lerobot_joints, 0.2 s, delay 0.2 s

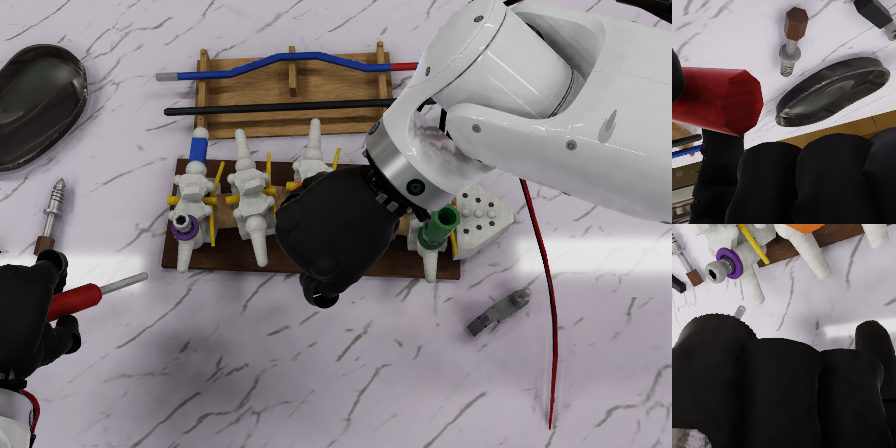R joints -24 -58 0 -90 -112 -47 -44, 346 13 123, 12 -2 -99, 41 -91 7, 42, tips -25 -113 211, -14 -165 205, -24 -125 103, -9 -127 94, 10 -120 89. L joints 127 -24 -64 -130 53 58 7, 298 278 99, 29 -24 -93, 90 41 18, 21, tips -4 144 195, 3 163 185, -15 136 94, 0 136 82, 16 127 79. Camera 151 -2 700, 35 2 -93, 0 -100 -2
{"right_j1.pos": -24.5, "right_j2.pos": -57.8, "right_j3.pos": 0.0, "right_j4.pos": -89.6, "right_j5.pos": -112.0, "right_j6.pos": -47.0, "right_j7.pos": -44.4, "right_grip.pos": 44, "right_thumb_x.pos": -25.0, "right_thumb_y.pos": -113.3, "right_thumb_z.pos": 211.0, "right_index_x.pos": -13.7, "right_index_y.pos": -164.8, "right_index_z.pos": 205.4, "right_middle_x.pos": -24.2, "right_middle_y.pos": -124.9, "right_middle_z.pos": 103.2, "right_ring_x.pos": -8.6, "right_ring_y.pos": -126.9, "right_ring_z.pos": 94.0, "right_little_x.pos": 9.8, "right_little_y.pos": -120.1, "right_little_z.pos": 89.2, "left_j1.pos": 127.3, "left_j2.pos": -24.4, "left_j3.pos": -64.3, "left_j4.pos": -129.5, "left_j5.pos": 53.1, "left_j6.pos": 58.3, "left_j7.pos": 7.4, "left_grip.pos": 22, "left_thumb_x.pos": -3.7, "left_thumb_y.pos": 143.9, "left_thumb_z.pos": 194.7, "left_index_x.pos": 2.9, "left_index_y.pos": 162.7, "left_index_z.pos": 185.2, "left_middle_x.pos": -14.9, "left_middle_y.pos": 135.8, "left_middle_z.pos": 93.9, "left_ring_x.pos": 0.3, "left_ring_y.pos": 135.5, "left_ring_z.pos": 82.4, "left_little_x.pos": 15.9, "left_little_y.pos": 126.5, "left_little_z.pos": 79.4}

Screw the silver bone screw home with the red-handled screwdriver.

{"right_j1.pos": -24.5, "right_j2.pos": -57.8, "right_j3.pos": 0.0, "right_j4.pos": -89.6, "right_j5.pos": -112.0, "right_j6.pos": -47.0, "right_j7.pos": -44.4, "right_grip.pos": 48, "right_thumb_x.pos": -24.3, "right_thumb_y.pos": -114.0, "right_thumb_z.pos": 210.9, "right_index_x.pos": -13.2, "right_index_y.pos": -164.2, "right_index_z.pos": 205.1, "right_middle_x.pos": -24.2, "right_middle_y.pos": -124.9, "right_middle_z.pos": 103.2, "right_ring_x.pos": -8.6, "right_ring_y.pos": -126.9, "right_ring_z.pos": 94.0, "right_little_x.pos": 9.7, "right_little_y.pos": -120.1, "right_little_z.pos": 89.2, "left_j1.pos": 86.0, "left_j2.pos": -36.8, "left_j3.pos": -48.3, "left_j4.pos": -139.5, "left_j5.pos": 102.8, "left_j6.pos": 14.5, "left_j7.pos": -61.3, "left_grip.pos": 3, "left_thumb_x.pos": -4.1, "left_thumb_y.pos": 143.7, "left_thumb_z.pos": 194.9, "left_index_x.pos": 2.8, "left_index_y.pos": 162.8, "left_index_z.pos": 185.3, "left_middle_x.pos": -14.9, "left_middle_y.pos": 135.8, "left_middle_z.pos": 93.9, "left_ring_x.pos": 0.2, "left_ring_y.pos": 135.5, "left_ring_z.pos": 82.4, "left_little_x.pos": 15.9, "left_little_y.pos": 126.5, "left_little_z.pos": 79.4}
